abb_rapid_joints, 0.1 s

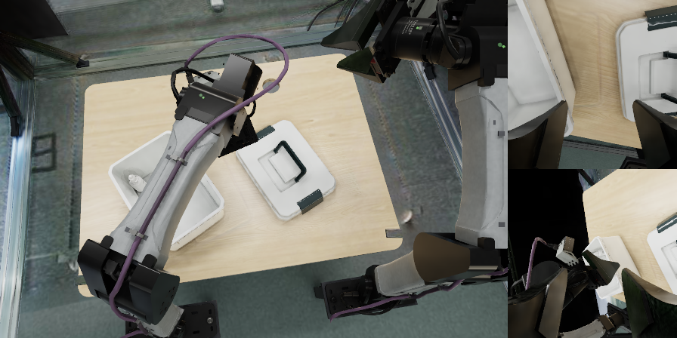R joints -9 96 116 -60 -41 41, 400 -162 381, 67 56 -49, -14 -56 -82, 59. L joints -31 105 105 -73 -17 -45, 337 55 192, 38 11 -92, 27 -96 0, 70. Camera 50 35 826, 34 -5 -94, -15 -99 0
T_ROB_R: MoveAbsJ [-8.9,96.3,116.1,-60.5,-41.0,40.9], vmax, fine, tool0;
T_ROB_R: g_MoveTo 59.2;
T_ROB_L: MoveAbsJ [-31.1,105.5,104.6,-73.2,-17.0,-44.8], vmax, fine, tool0;
T_ROB_L: g_MoveTo 69.6;

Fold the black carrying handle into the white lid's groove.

T_ROB_R: MoveAbsJ [-7.9,98.4,118.8,-54.8,-49.8,50.5], vmax, fine, tool0;
T_ROB_R: g_MoveTo 50.7;
T_ROB_L: MoveAbsJ [-35.8,108.3,102.6,-71.0,-21.8,-54.2], vmax, fine, tool0;
T_ROB_L: g_MoveTo 68.7;
